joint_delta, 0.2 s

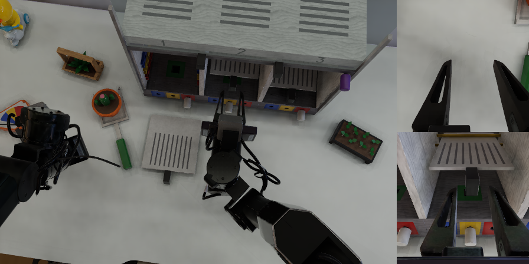R joints 53 137 -67 -65 -49 4, 426 19 99, 100 5 -5, 5 -100 0, 33. L joints -3 90 -50 27 5 -31, 273 334 59, 37 7 -93, 47 -88 11, 45. Camera 147 42 855, 25 4 -97, 16 -99 0

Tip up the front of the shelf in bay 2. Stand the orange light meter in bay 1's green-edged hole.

R500500500499500500499 L679660264703434579501
